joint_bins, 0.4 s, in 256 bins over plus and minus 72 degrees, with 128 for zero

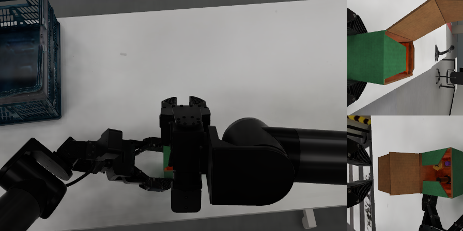R joints -56 -31 82 -116 76 -4 89, 460 -35 216, 66 -7 -75, 10 99 0, 25. L joints -37 24 -71 -44 29 -30 -55, 384 -12 44, -8 -92 -39, -100 9 0, 65. Camera 146 19 905, 39 -4 -92, -11 -99 0

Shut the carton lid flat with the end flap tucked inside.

135 127 133 119 137 134 134 60 128 128 128 128 128 128 128 125
